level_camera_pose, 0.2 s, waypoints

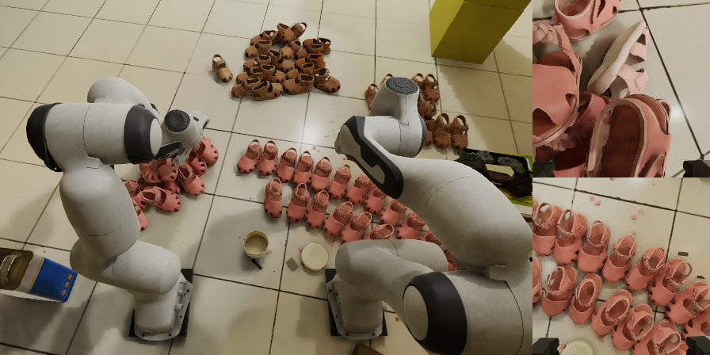R 305 787 505, 1 100 -1, 100 -1 3, 78. L -257 982 678, -5 93 37, 49 -30 82, 78. Camera 1109, 1 88 48, 100 -1 0
R576697376501600499600499503078 L436746420495593537549470582078

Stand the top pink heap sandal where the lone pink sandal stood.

L436750422495593537550470582078
